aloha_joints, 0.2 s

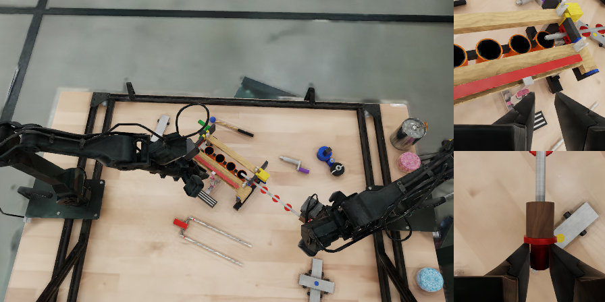R joints 27 83 55 -55 15 62, -76 -216 110, 17 20 -96, 81 -59 2, 13. L joints 8 78 46 -13 -1 -30, 43 88 160, 9 -71 -70, -81 -46 36, 15. Camera -305 29 1070, 42 0 -91, 3 -100 2
[0.131, 1.355, 0.800, -0.231, -0.018, -0.527, 0.19, 0.467, 1.442, 0.955, -0.968, 0.256, 1.082, 0.16]

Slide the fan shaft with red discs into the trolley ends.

[0.131, 1.355, 0.800, -0.231, -0.018, -0.527, 0.18, 0.467, 1.442, 0.955, -0.968, 0.256, 1.082, 0.00]
